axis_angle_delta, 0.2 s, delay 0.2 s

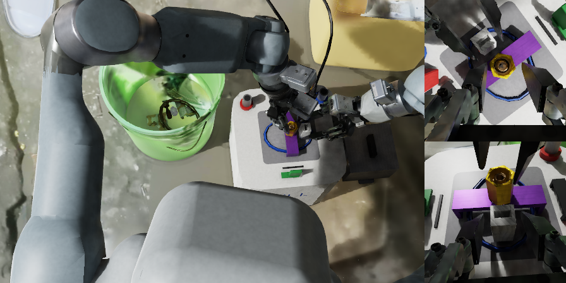R 455 -134 275, -19 74 -64, 97 25 -1, 41. L 446 -98 312, -13 -32 -94, -92 38 0, 36. Camera -5 9 1450, 32 5 -95, 16 -99 0

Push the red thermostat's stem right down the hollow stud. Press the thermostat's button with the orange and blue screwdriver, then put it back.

right position: 0.1 -0.8 0.5; rotation: -0.96 0.26 -0.08 0.4; gripper: 4.2
left position: 0.7 0.8 3.4; rotation: -0.48 -0.80 0.36 0.4; gripper: 3.7
